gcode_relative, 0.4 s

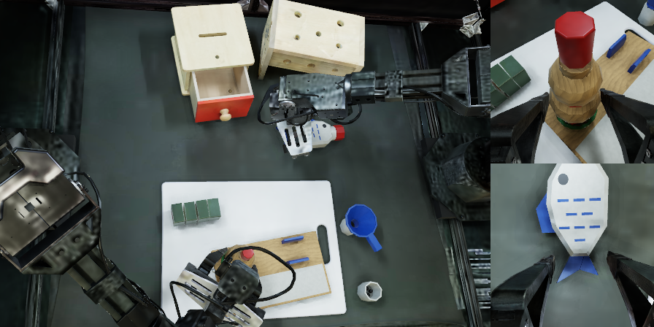R 95 -67 27, 3 -32 -95, -99 -11 1, 56. L -171 74 78, 69 -49 -53, -58 -82 -1, 52. Camera -252 200 863, 32 -18 -93, -6 -98 17

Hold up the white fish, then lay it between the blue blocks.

T1 G91 G1 X-0.1 Y0.0 Z-0.3 A-0.5 B0.0 C-0.1 S54.4
T2 G91 G1 X0.2 Y-0.7 Z-6.4 A0.0 B0.0 C0.0 S39.5
